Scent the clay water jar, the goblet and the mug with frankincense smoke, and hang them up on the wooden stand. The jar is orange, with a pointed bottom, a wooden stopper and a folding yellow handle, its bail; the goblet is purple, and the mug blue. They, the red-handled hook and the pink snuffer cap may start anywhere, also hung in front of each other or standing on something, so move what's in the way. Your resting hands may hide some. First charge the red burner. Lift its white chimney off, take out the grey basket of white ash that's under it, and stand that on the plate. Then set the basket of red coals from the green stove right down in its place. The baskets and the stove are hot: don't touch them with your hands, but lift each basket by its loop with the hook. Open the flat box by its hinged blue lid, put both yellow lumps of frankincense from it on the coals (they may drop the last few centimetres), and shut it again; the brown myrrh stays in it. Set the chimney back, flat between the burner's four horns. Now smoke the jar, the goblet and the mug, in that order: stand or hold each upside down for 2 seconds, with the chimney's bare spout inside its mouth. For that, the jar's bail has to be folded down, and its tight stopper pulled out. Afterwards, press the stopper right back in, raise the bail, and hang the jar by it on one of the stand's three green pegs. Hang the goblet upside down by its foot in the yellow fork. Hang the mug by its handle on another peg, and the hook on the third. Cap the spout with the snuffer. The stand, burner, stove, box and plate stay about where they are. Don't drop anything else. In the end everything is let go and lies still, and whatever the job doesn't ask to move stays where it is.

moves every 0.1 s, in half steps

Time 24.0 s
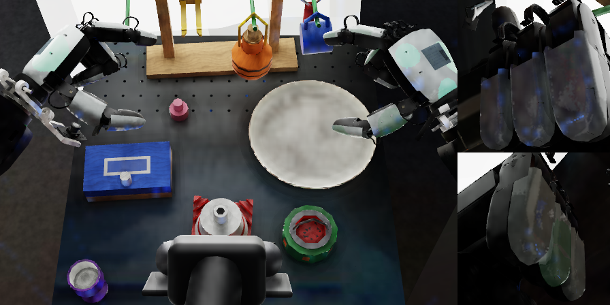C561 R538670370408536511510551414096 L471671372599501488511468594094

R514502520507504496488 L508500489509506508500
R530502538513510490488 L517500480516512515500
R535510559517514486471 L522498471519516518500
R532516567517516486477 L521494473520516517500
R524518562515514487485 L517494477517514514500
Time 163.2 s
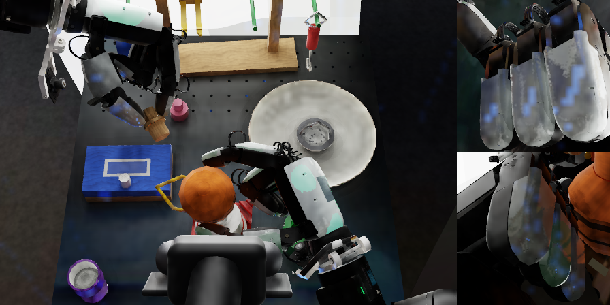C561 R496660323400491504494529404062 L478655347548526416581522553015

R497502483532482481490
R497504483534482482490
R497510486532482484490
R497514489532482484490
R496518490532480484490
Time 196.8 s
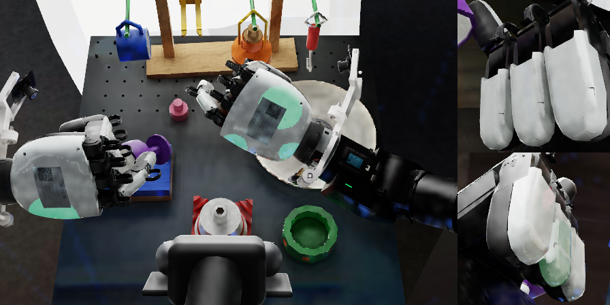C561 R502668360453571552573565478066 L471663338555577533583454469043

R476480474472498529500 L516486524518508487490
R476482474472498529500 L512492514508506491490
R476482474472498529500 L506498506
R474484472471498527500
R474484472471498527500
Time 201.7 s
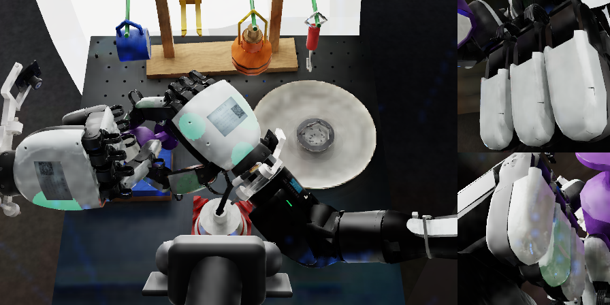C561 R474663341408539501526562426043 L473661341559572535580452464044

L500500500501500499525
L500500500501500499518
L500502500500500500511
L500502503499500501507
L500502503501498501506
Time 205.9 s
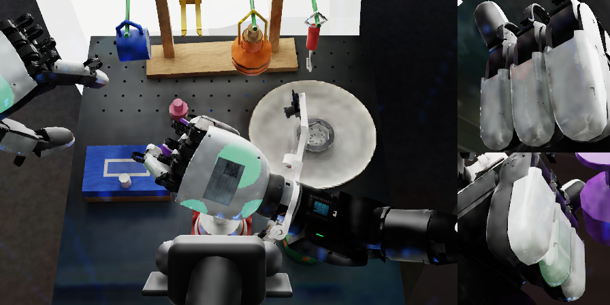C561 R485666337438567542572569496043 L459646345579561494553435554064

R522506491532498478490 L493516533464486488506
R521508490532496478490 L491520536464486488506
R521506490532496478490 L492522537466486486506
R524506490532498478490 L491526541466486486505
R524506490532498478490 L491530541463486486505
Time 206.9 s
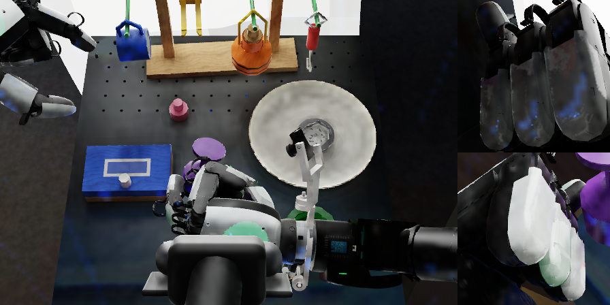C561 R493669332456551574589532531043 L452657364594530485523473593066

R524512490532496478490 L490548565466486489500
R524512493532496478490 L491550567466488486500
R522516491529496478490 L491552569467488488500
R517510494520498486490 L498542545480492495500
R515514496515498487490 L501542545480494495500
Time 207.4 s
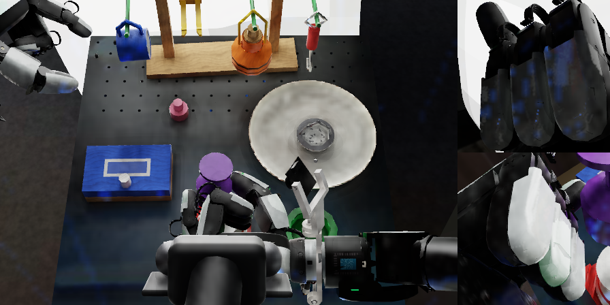C561 R497672330460539583591510540043 L449666378598516489511496599066

R515518496518496487490 L501542548476492488500
R513516496514498488490 L497542547480492495500
R510522498507500493490 L503542537483494495500
R506524500 L506536531483494495500
R504526499 L503536531483494495500
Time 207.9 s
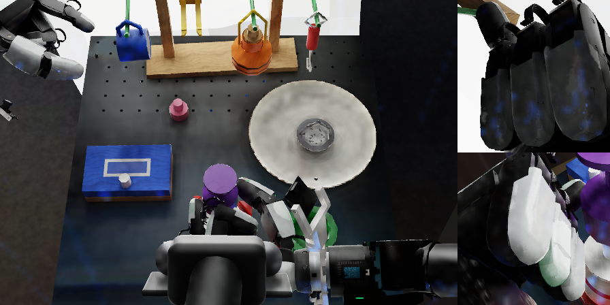C561 R498676329461534585591501541043 L448672387600506495504512599066

R501524499500500497490 L503532525487496496500
R499516499 L505526518491498497500
R499508499 L509522511493498499500
L509518511493498499500
L507518510493498499500
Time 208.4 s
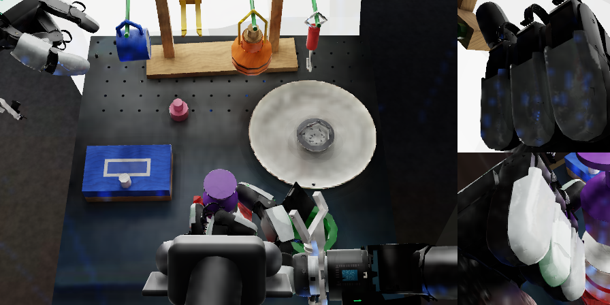C561 R498678329461534585591500542043 L449676391600503497502520598066

L506518511493498499500
L507518510491498497500
L507518510493498499500
L506514506
L504508501
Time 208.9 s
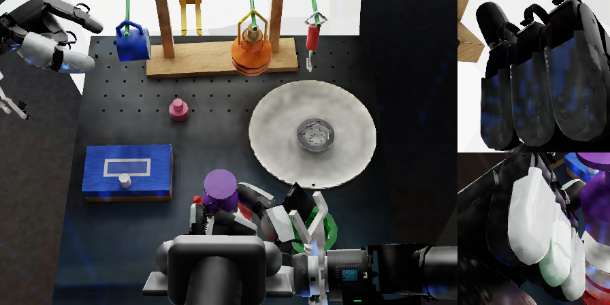C561 R498679329461534586591500541043 L450679393600501499501524597066

L501504501
L500504500
hold
hold
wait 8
R500508500 L523500500
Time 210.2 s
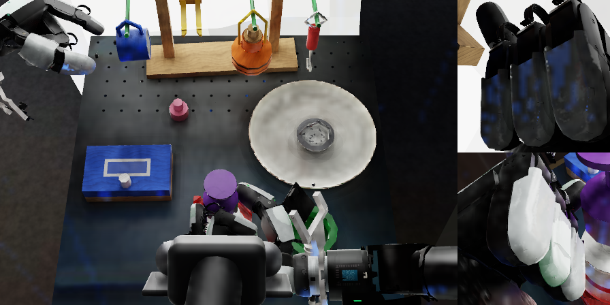C561 R498679329461534586591500542043 L450680393600502500500524597066

R501516499 L547500501
R501524499 L557498496500500500500
R500524500 L549496495
R499524499 L540498497
R499522499 L528494502
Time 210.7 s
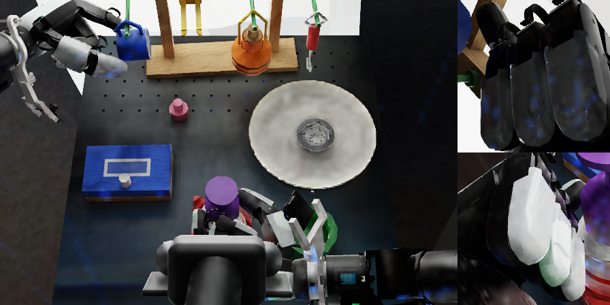C561 R499683329461534586591500541043 L461681393600502499500525597066

R499514499 L516496501
R497506500 L508494500
L500496500500500500464
L499496501500500500464
L497496500500500500474
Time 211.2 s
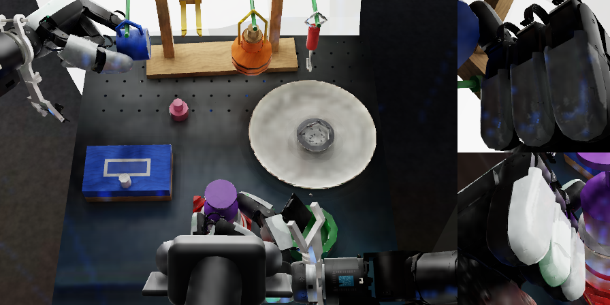C561 R498685329461534585591500542043 L463681393600502499500525597045

L499496501500500500490
L499496501500500500491
L499496501501500499491
L499484501
L499472501
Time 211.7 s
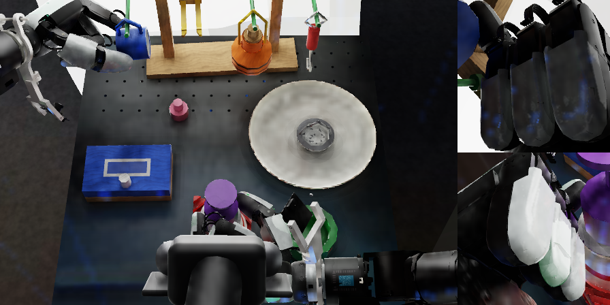C561 R499685329461534585591500542043 L463680393600502499500525597045

L497478500
L496488499
L497494483
L501496470
L501494465
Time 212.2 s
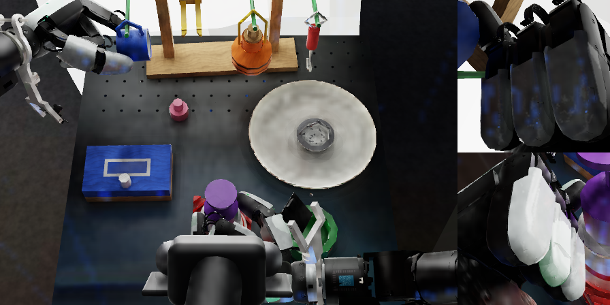C561 R499685329461534585591500542043 L464678389600503498501524597045

L497494477
L493492482
L494494483
L495494482
L498494484
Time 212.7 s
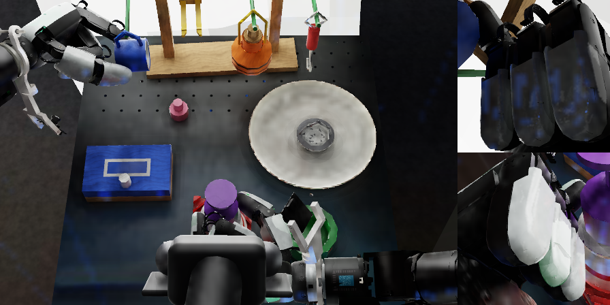C561 R499685329461534585591500542043 L464678385600502499501524597045

L498494484
L500496483
L497496486
L496494493
L496494499
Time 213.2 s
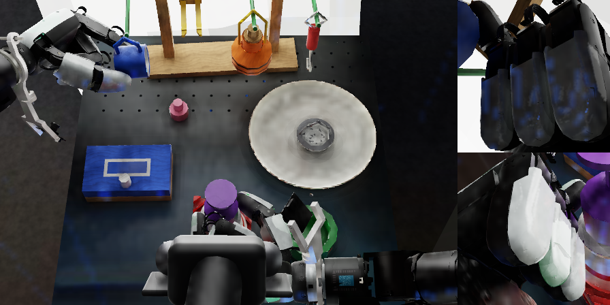C561 R499685329461534585591500542043 L464678382600502499501525597045

L499496499
hold
L499496499
L499496499
L499496499
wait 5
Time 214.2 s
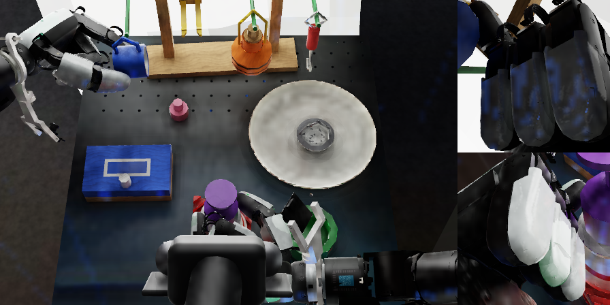C561 R499685329461534585591500542043 L463677382600502499500525597045

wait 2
R500478500 L498500482506508508490
R500454500 L495502465510514515490
R507436513503502497490 L491500446513520521490
R512430525506504491490 L486496439516522524490
R519442552505512489490 L485494444516522524490
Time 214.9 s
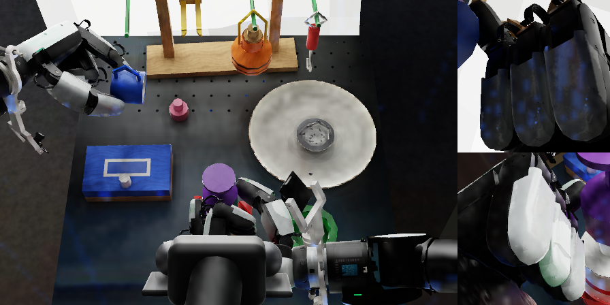C561 R499676331463538585591498541043 L462679372597518485512516598045

R521452570504516487490 L485492449514520520490
R518464568501516490490 L487492459512516517490
R515470573503518491490 L488492458512514517490
R515482579498524493490 L489492456513516518490
R513486579498524493490 L489492456513516515490
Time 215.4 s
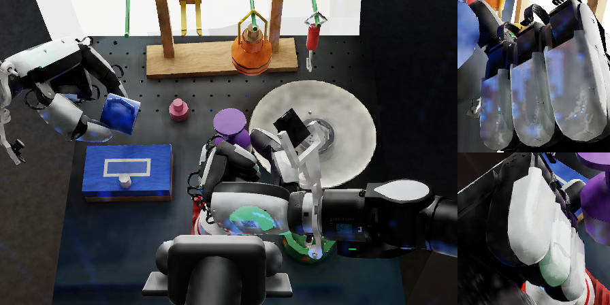C561 R503671347481545587596493525043 L460677361590535474525509596045

R504494573497522494490 L487490459513516515490
R497498575500522494490 L487490459512516517490
R496502574499524496490 L488490461514516517490
R490506574501526496490 L489494459516518518490
R484510574501526496490 L488494458514516520490
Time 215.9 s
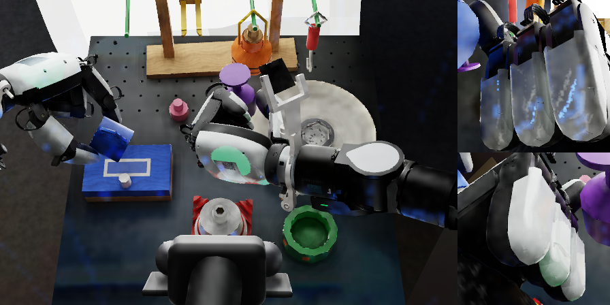C561 R504672365502548588599489504043 L458676351580550466538503593045

R480514567500524497490 L489494462514516517490
R470518563503524500490 L488496463516516518490
R463520564507526501490 L487498462514518520490
R461514554513520501490 L490498468514516517490
R444516546521518504490 L488500469516516518490
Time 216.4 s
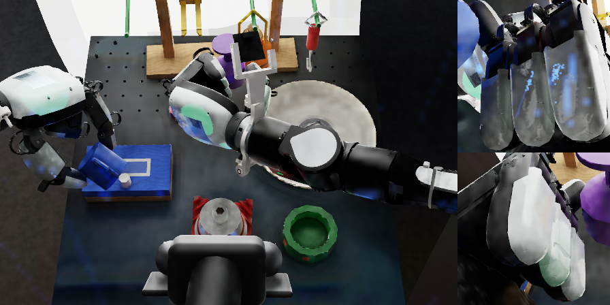C561 R501676380521546586598491481043 L456676342566565462551499586045

R434526539521522507490 L490502468514516520490
R438524524518514504490 L492502473513514515490
R434526508513508507490 L491504475514516517490
R443524504513506507490 L491504475513518518490
R456520505511506505490 L494504477512516517490
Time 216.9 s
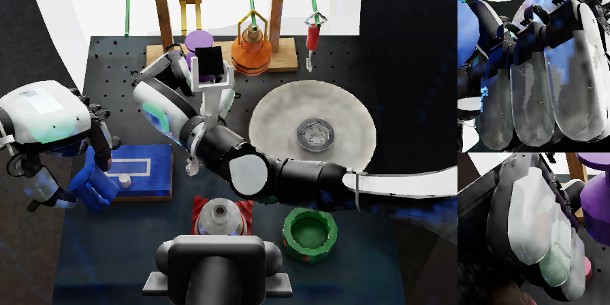C561 R490682386529536589595499469043 L455677335550577461563499578045

R473512499506502503490 L494506477514518517490
R486504497 L494506477516518518490
R496498499 L497504480510514515490
R503496503 L497504486510514513490
R503496503 L496504487512514514490
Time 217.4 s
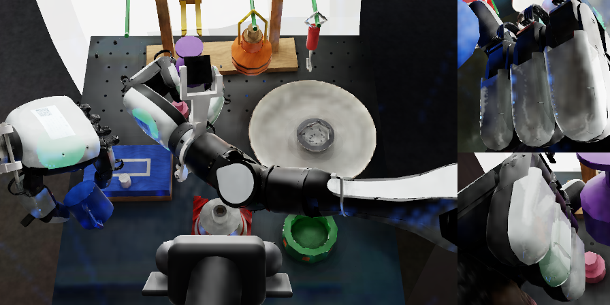C561 R487683385529535589595499469043 L454678331534587464573500568044

R503496503 L497504486510514513490
R503496503 L498504490509512511490
R503496503 L498504490510512513490
R503496503 L498504487512516514490
R503496503 L500502492509510508490
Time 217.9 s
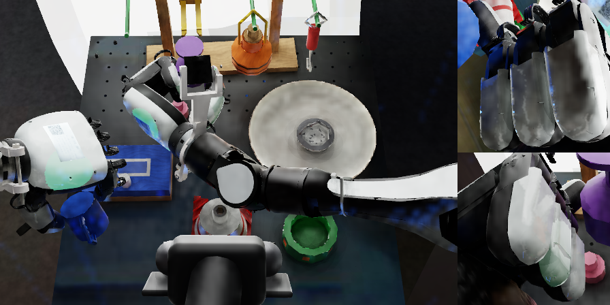C561 R487683385529535589595499469043 L453679328521592468580503559044

R503496503
hold
hold
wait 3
R499500510
R499500521
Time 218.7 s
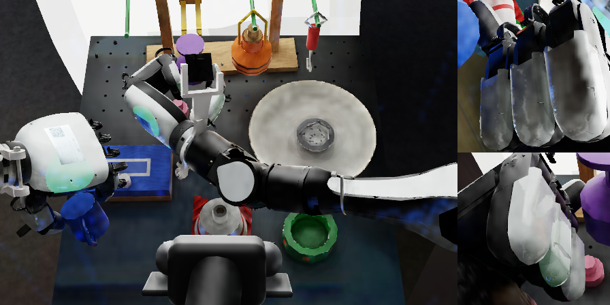C561 R487683387530535589595500469043 L453679328520593469580502559044

R501500531
R495500534
R494500535
R492500537
R492500537
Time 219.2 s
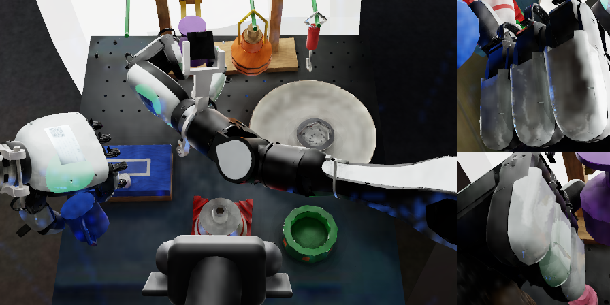C561 R487683395530535589595500468043 L453679328520593469580502559044

R491500533
R495500523
R495502517
R493504516
R493502516
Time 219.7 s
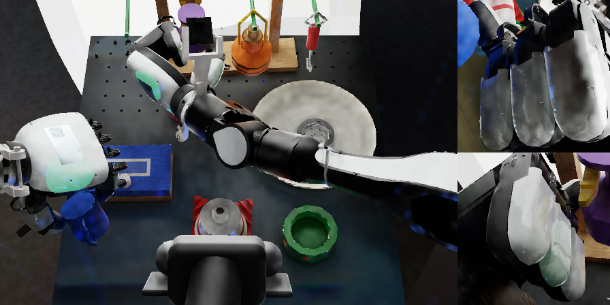C561 R487683401530535589595500468043 L453679328520593469580502559044

R495500511
R494506506
R496514501
R496518499
R496516496
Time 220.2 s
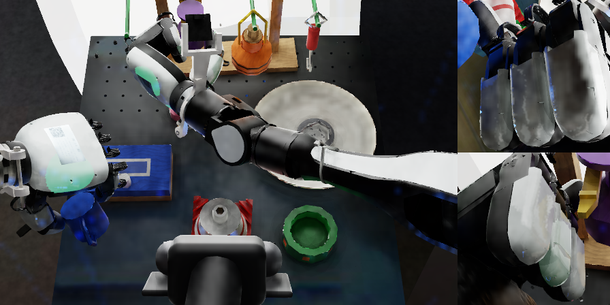C561 R487684402530535589595500468043 L453679328520593469580502559044

R496510496
R497506497500500500520
R497504497500500500520
R497504497500500500514
R497506497500498500510
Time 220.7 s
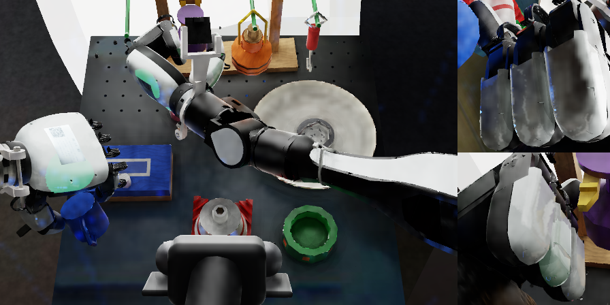C561 R487684402530534589595501468050 L453679328520593469580502559044

R497506497500498500507
R500504497499500499506
R500506497497500500505
R499508496497500500505
R500506497499500499505
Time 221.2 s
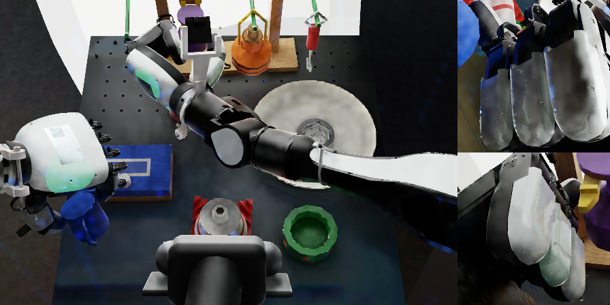C561 R487684402530534589595501468052 L453679328520593469580502559044

R500506497499500499505
R499506499500500500505
R499506499500498500505
R497506497497498500505
R499506496
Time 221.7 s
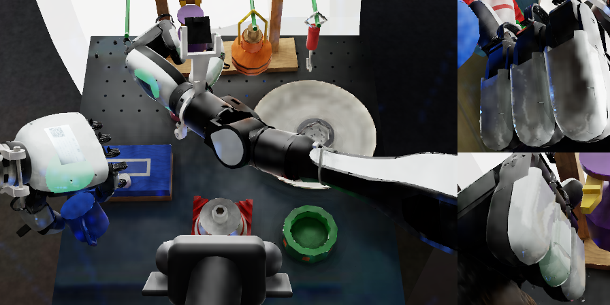C561 R486684402529534589595501469052 L453679328520593469580502559044

R500506497
R500506497
R500506497
R500506497
R500506497
R500506497
R500506497
R500506497
R500506497
hold
R491494475
R484484451
R478484434496500504500
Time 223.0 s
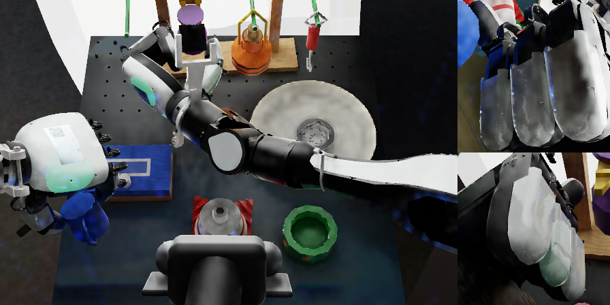C561 R485683397530533589595499468052 L453679328520593469580502559044

R478484434493502507500
R489502453482508510496
R500518475471514516500
R498528484468516519493
R496530485469518520494
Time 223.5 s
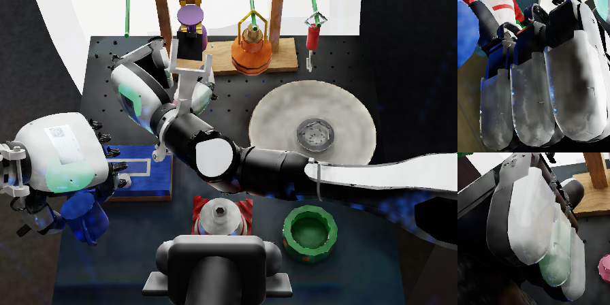C561 R483685389533552578591503459051 L453679328520593469580502559044

R484534479469518520490
R476538476469518520492
R473540476468518519494
R474538481471516516500
R481524488482510510500
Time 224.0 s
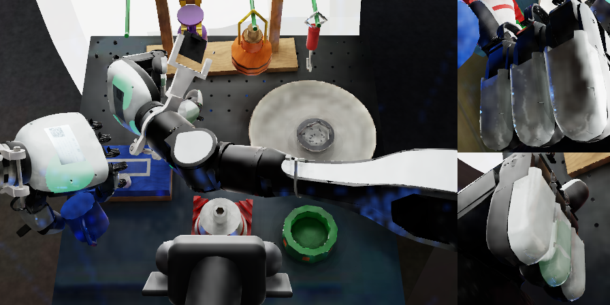C561 R480694384534574557583504445043 L453679328520593469580502559044

R483520492483510509500
R486520492483510509500
R487518493483510509500
R487516493487506507500
R490516496489506506500
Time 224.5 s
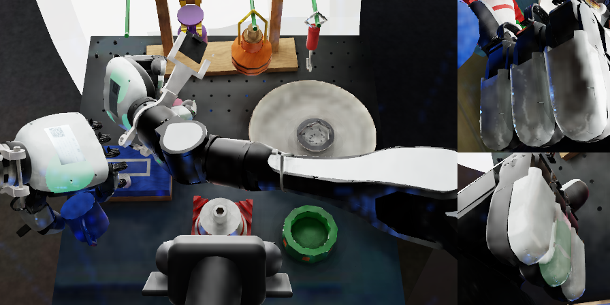C561 R478698383534583545579502438043 L453679328520593469580502559044

R491516497490504504500
R493516499490504504500
R493514499490504504500
R493508499493502504500
R493504499
